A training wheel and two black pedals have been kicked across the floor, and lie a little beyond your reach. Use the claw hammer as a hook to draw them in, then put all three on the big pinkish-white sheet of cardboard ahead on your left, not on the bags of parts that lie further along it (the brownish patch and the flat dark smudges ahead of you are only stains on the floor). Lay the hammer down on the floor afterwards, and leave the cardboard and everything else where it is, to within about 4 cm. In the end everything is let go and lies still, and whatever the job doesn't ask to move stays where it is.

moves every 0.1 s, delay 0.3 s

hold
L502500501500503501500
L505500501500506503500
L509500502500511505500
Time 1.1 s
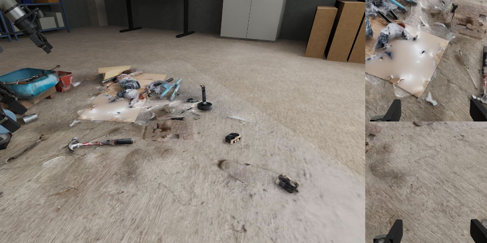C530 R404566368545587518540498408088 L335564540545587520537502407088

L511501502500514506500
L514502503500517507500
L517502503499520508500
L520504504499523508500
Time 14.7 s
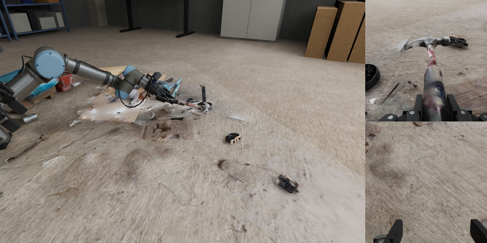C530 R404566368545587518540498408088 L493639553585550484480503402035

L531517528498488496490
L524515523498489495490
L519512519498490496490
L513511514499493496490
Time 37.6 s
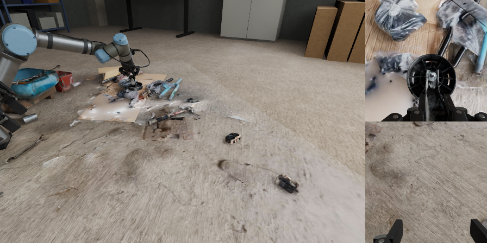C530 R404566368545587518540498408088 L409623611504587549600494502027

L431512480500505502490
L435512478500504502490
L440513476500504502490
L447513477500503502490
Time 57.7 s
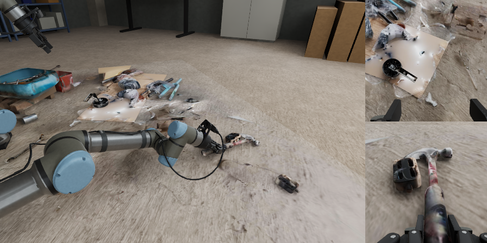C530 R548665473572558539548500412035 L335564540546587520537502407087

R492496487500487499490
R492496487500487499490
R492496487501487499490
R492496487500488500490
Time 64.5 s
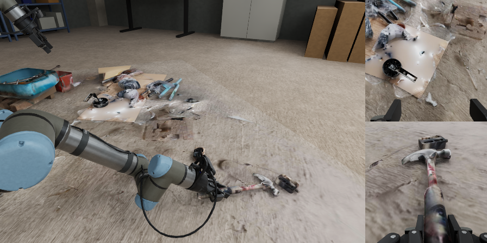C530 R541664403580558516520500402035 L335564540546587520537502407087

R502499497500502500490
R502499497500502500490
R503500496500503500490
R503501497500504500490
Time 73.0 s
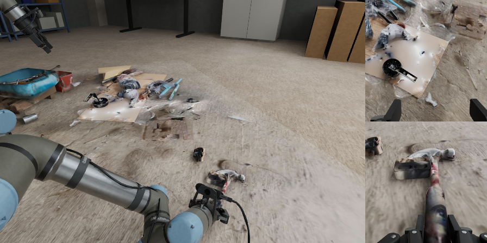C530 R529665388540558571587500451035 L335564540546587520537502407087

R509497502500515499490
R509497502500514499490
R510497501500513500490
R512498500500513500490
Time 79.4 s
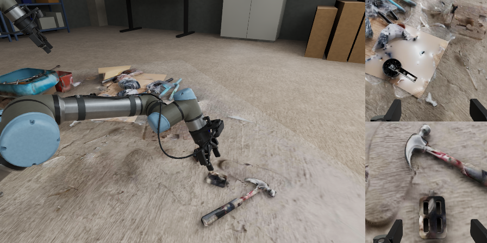C530 R533649423543588480458500409088 L335564540546587520537502407087

R501516499
R501516498
R501516499
R502517498500499501500
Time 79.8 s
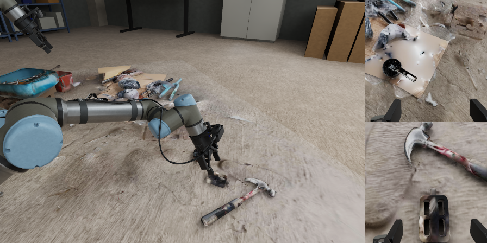C530 R534655423543588481460500408088 L335564540546587520537502407087

R502517498
R503516498500499500492
R503515498500499500492
R503514498500499500490
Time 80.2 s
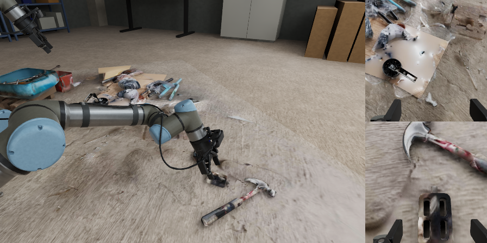C530 R534661423543588481461500408088 L335564540546587520537502407087

R503512497
R503508499
R502507498
R501504499
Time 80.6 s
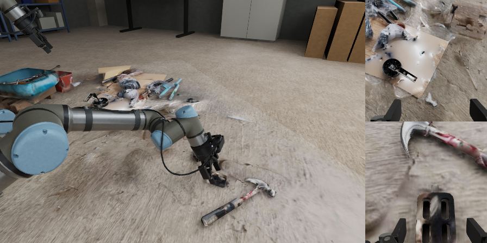C530 R535666422543588482461500408078 L335564540546587520537502407087

R500502499
R500502499500500500460
R500502499500500500460
R500501499500500500460
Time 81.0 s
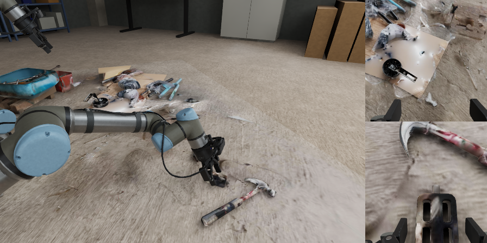C530 R536667422544588482461500408078 L335564540546587520537502407087

R499501499500500501460
R499500499500500501460
R499499499500500501460
R500495500500500500460
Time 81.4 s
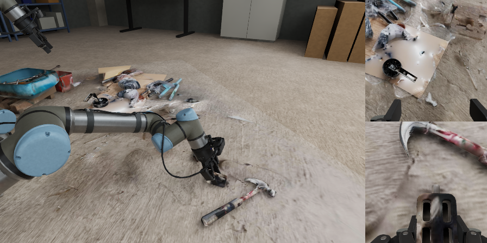C530 R536667422544588482461500408051 L335564540546587520537502407087

R500491500
R500486500
R501481500
R501479500
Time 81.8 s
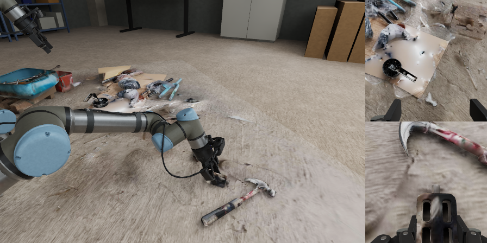C530 R536667422543589482461500408051 L335564540546587520537502407087

R501479500
R501479500
R501479500
R501479500
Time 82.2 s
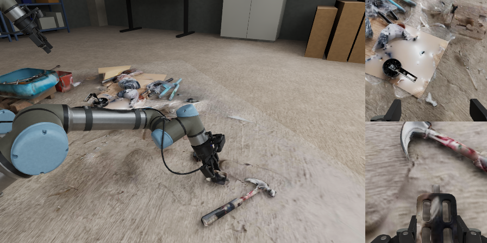C530 R535662422543589482461500408051 L335564540546587520537502407087

R501479501
R501482501
R501485501
R501490500
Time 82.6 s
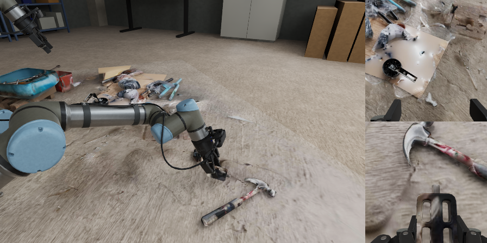C530 R536657422543589482461500408051 L335564540546587520537502407087

R501492500
R501495500
R501495500
R501496500
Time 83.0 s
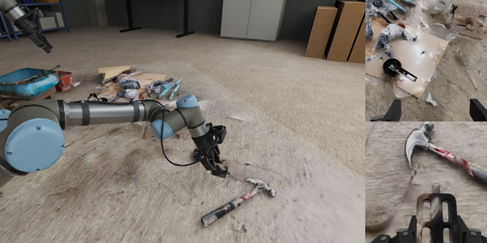C530 R536654422543589482461500408051 L335564540546587520537502407087

R500498500
hold
hold
hold
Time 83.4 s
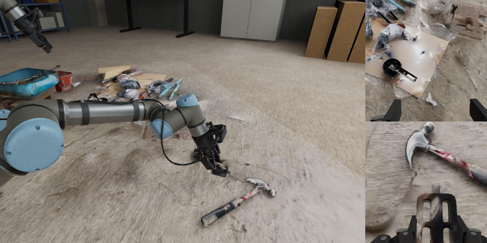C530 R536653422543588482461500408051 L335564540546587520537502407087

hold
R497501510500498500490
R489503537500491501490
R475505577500481502490
R457508616500471503490
R437512645499463504490
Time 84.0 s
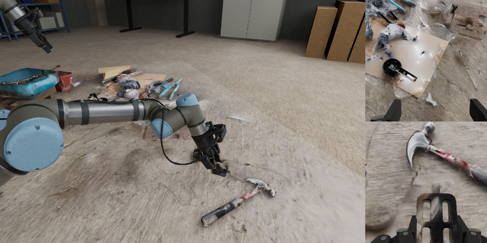C530 R535653426544588483464500407051 L335564540546587520537502407087

R454509600499474503490
R440509611500471502490
R415510632500463502490
R423510617500467502490
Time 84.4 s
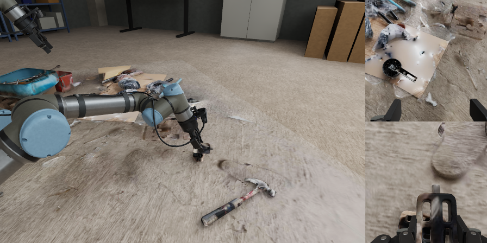C530 R519654465544590498498499400051 L335564540546587520537502407087

R410509613500466501490
R386509624501461501490
R397508610501465500490
R392507597501466500490
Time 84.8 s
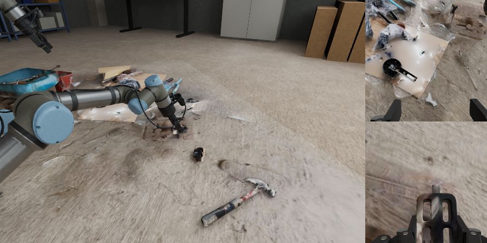C530 R493657507539591516539500408051 L335564540546587520537502407087

R374507597501462499490
R388504585501467499490
R393506568501470499490
R388505562502470499490
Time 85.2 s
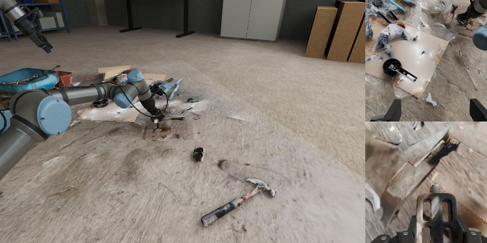C530 R447658551525590534579501439051 L335564540546587520537502407087

R401504555502474499490
R419504538502479499490
R432504529501483499490
R431504528501483499490
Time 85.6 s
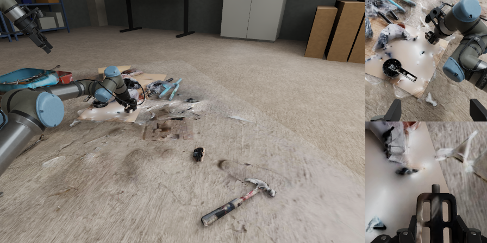C530 R407659575512589544596501473051 L335564540546587520537502407087

R470504512500493500490
R493504502
R499504500
R500504499
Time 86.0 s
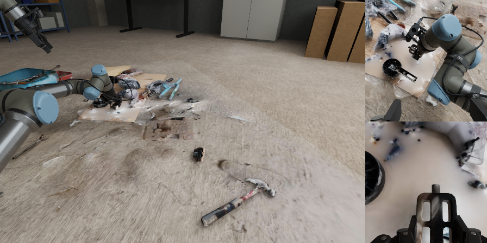C530 R388659584505588547599500490051 L335564540546587520537502407087

R500504499
R500504499
R500503499
R500502500
R500502500
